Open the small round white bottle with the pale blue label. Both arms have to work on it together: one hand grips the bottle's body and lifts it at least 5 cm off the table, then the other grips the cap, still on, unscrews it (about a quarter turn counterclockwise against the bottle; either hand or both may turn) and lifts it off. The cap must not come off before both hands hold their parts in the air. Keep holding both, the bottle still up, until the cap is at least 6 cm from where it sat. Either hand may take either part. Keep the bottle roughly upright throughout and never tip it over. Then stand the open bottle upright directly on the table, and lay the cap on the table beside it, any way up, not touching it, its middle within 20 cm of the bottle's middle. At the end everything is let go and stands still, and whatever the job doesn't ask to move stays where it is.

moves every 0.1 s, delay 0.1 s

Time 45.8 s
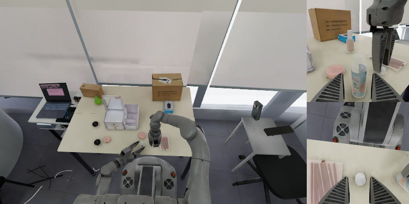C550 R503809393500600499400500492044e556684346 L476804391563530571575501433059e408762246

R498455501 L481476472
R498456501 L485473475
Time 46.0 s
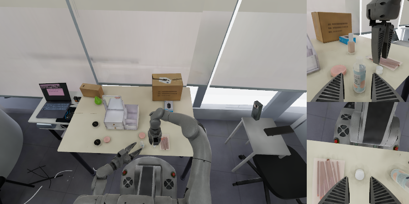C550 R503801392500600499400500492044e557679346 L471799386563530571575501434059e406759240

R498473501e506490498 L493484485
R498489501e504500499 L499497493
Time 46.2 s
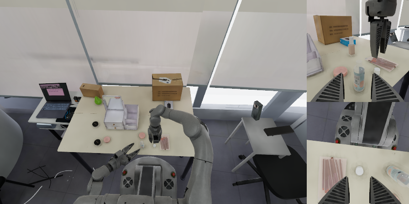C550 R502794393500600500400499492044e558675345 L468794382563531571575501433059e405757236

R501499498 L501501498
R500500497
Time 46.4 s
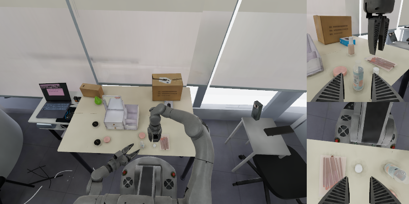C550 R502792393499600500400499493044e559675345 L468794381563531571575500433059e405756235

R500499498
hold
